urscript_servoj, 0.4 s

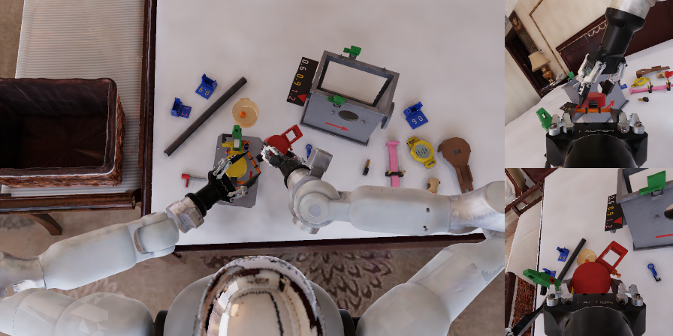R joints 12 39 -72 130 123 25 59, 455 -62 203, 68 25 -69, -15 -87 -46, 64. L joints 31 -27 50 -121 -18 -4 -20, 405 -3 218, 64 -75 -18, -73 -51 -45, 61. Camera 51 11 1278, 31 -1 -95, 0 -100 1
servoj([0.2161, 0.6808, -1.2623, 2.2668, 2.1517, 0.4329, 1.0342]) # right
rq_move(94) # right
servoj([0.5433, -0.4659, 0.8749, -2.1193, -0.3228, -0.0672, -0.3522]) # left
rq_move(101) # left

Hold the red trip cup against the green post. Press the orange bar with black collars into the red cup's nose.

rq_move(198) # right
servoj([0.5401, -0.5074, 0.8739, -2.0987, -0.3273, -0.0531, -0.3613]) # left
rq_move(202) # left
